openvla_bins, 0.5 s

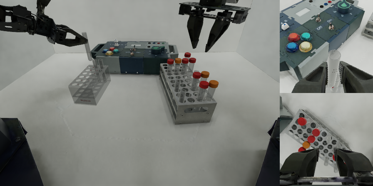R 167 -129 392, 0 79 62, 69 45 -57, 29. L -192 -176 480, 74 2 67, 59 47 -66, 14. Camera 313, -2 -80 -60

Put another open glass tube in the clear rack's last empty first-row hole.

128 136 135 128 125 127 112 128 134 132 128 128 128 0
